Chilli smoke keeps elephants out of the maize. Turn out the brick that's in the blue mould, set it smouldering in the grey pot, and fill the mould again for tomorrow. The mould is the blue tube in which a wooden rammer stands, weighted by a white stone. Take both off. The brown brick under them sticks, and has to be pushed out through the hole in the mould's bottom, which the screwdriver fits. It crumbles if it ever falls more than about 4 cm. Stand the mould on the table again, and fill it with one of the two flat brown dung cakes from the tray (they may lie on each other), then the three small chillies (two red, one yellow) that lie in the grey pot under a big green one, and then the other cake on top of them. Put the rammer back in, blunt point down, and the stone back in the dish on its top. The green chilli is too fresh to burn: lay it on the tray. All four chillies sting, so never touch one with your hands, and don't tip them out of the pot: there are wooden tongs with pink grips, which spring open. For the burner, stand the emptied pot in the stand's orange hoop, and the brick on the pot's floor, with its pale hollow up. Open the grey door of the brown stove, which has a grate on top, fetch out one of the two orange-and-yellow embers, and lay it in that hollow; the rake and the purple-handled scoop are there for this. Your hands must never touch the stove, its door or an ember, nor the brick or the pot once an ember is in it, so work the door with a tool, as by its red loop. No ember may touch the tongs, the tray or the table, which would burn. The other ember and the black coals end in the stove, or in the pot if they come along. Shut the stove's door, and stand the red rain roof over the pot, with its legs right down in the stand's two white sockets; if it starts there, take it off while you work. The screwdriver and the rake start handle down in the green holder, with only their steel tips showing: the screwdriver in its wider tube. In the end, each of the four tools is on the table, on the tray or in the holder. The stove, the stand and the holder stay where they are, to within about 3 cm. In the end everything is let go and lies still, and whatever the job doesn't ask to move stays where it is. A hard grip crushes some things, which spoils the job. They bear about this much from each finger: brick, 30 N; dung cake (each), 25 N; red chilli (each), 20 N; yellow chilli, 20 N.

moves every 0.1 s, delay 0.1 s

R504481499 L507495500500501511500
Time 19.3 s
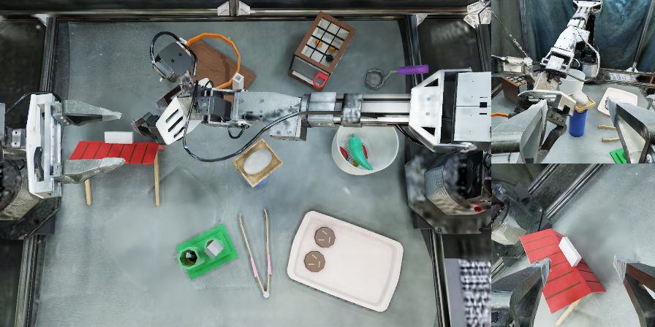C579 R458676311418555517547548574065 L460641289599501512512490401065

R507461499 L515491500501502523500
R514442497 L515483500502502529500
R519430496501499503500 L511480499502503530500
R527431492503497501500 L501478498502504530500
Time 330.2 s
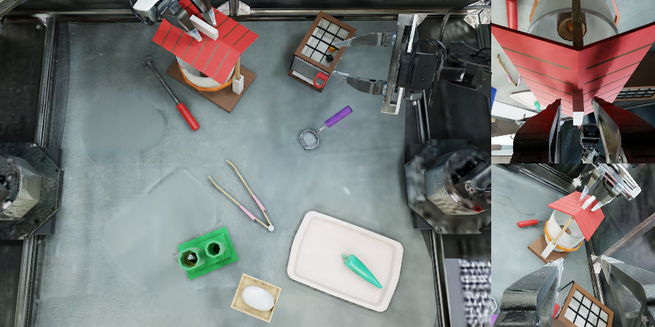C579 R542650327408532524504447585038 L488664347544584469556501583033

L501497500
L501497500
L498490501
L497483502
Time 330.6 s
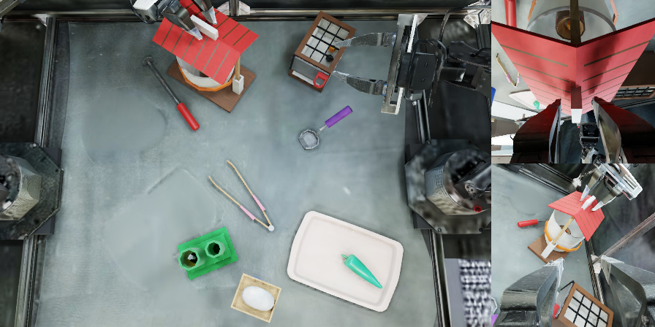C579 R542650327408532524504447585038 L489663347545584469556501583033

L495478503
L494475504
L492471506
L492468507
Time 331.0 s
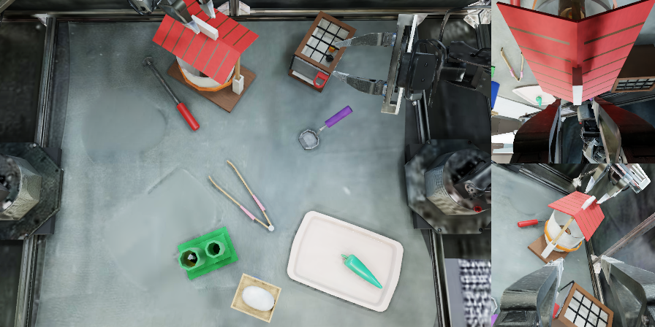C579 R542650327408532524504447585038 L488657347544584468557502582033

L491464508
L491463508
L494476506
L496492505
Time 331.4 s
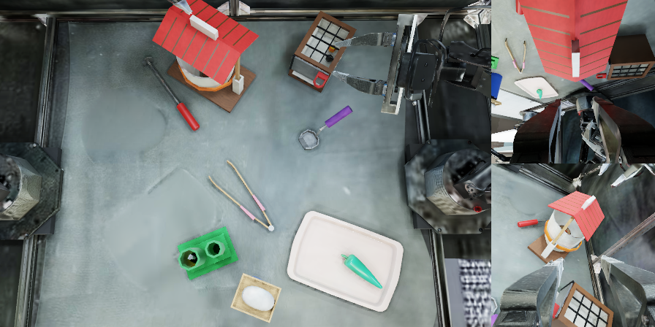C579 R542650327408532524504447585038 L485643348545584469557500582033

L498501503
L499502503
L499502503
L499503503
L498502503
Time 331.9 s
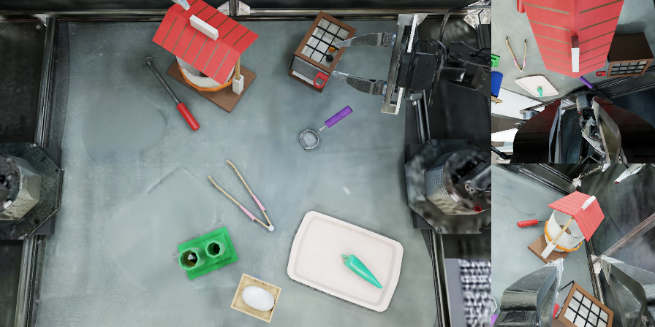C579 R542650327408532524504447585038 L485643349545584469556500583033

L498502502
L499502501
hold
hold
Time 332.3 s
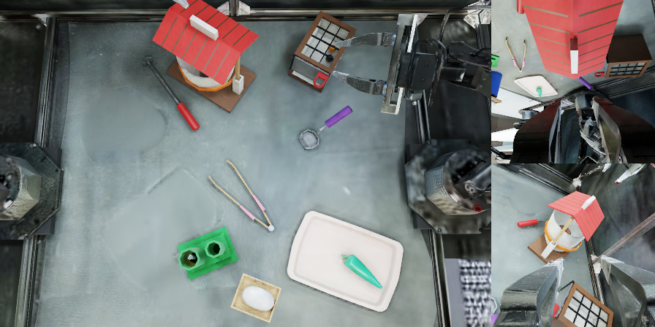C579 R542650327408532524504447585038 L485643349545584469556500583033

hold
hold
hold
hold
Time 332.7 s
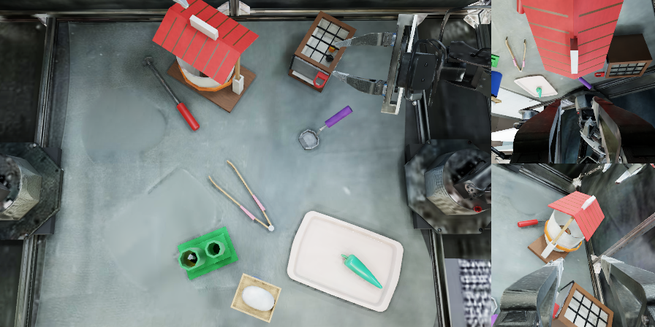C579 R542650327408532524504447585038 L485643349545584469556500583033

hold
hold
hold
hold
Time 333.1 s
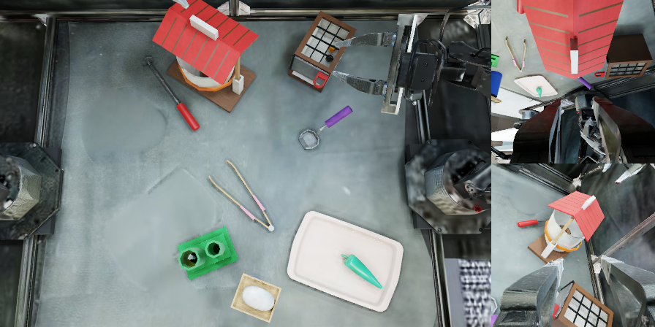C579 R542650327408532524504447585038 L485643349545584469556500583033

hold
hold
hold
hold
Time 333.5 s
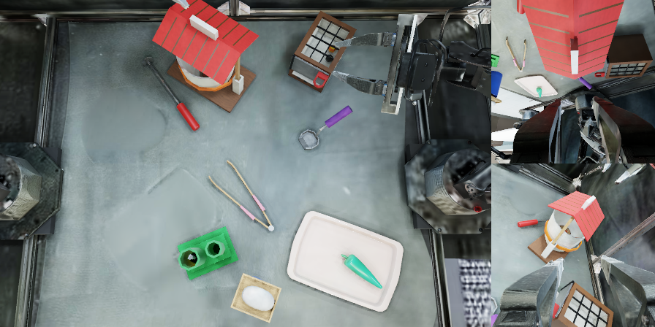C579 R542650327408532524504447585038 L485643349545584469556501583033

done
